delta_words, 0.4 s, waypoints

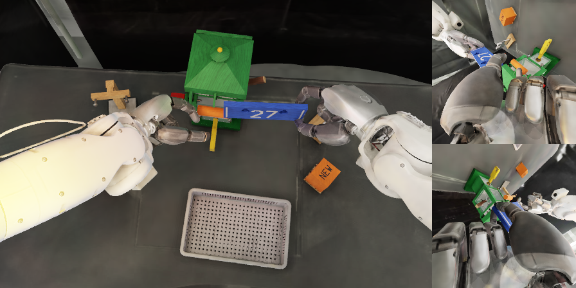R 154 701 278, -60 80 11, -13 4 -99, 8, tips -42 -85 194, -42 -100 193, -25 -77 96, -5 -80 91, 13 -87 82. L -34 713 257, 72 70 -5, -40 46 79, 42, tips -48 70 197, -47 121 198, -25 77 98, -4 79 93, 14 85 83. Camera 950, 0 95 30, 100 0 0

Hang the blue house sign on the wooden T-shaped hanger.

R right 0 tipaway 0 close 8t500500500i500500500 L right 28 up 40 away 30 tipaway 21 cw 32 tipleft 21 open 3t500501500i500499500
